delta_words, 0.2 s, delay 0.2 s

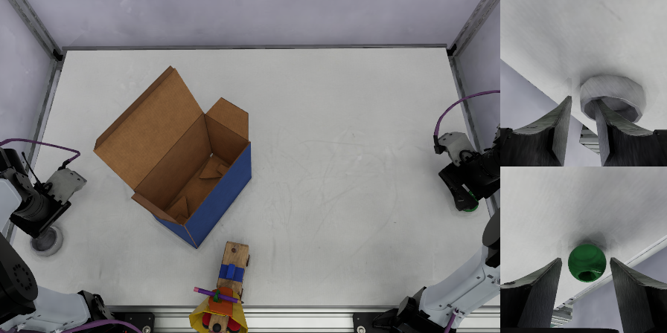R 492 839 308, -6 99 8, 81 0 59, 55. L -494 845 240, -17 98 12, 80 21 -56, 25. Camera 869, -1 91 42, 100 1 0

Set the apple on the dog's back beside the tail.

R right 0 close 25 L right 1 down 1 near 1 tipaway 0 close 25
